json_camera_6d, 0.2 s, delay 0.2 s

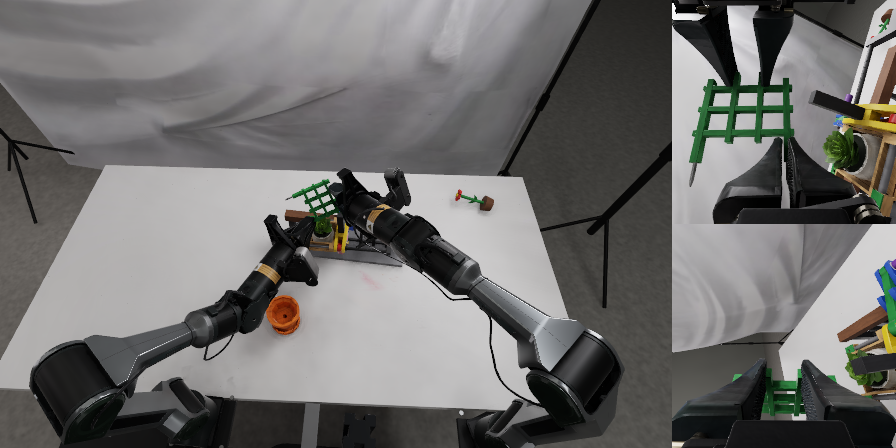R 3 -59 740, -54 -39 74, 34 71 62, 28. L -56 3 760, 50 -69 53, 34 71 62, 5. Camera 910, 0 -57 -82
{"right": {"position": [0.003, -0.059, 0.740], "rotation": [0.769, -0.589, 0.250, 0.338, 0.706, 0.623], "gripper": 0.028}, "left": {"position": [-0.056, 0.003, 0.760], "rotation": [0.800, 0.127, -0.587, 0.340, 0.711, 0.616], "gripper": 0.005}}

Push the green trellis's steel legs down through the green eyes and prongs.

{"right": {"position": [0.005, -0.060, 0.741], "rotation": [0.773, -0.584, 0.248, 0.337, 0.709, 0.620], "gripper": 0.015}, "left": {"position": [-0.057, 0.005, 0.760], "rotation": [0.803, 0.129, -0.582, 0.332, 0.714, 0.617], "gripper": 0.018}}
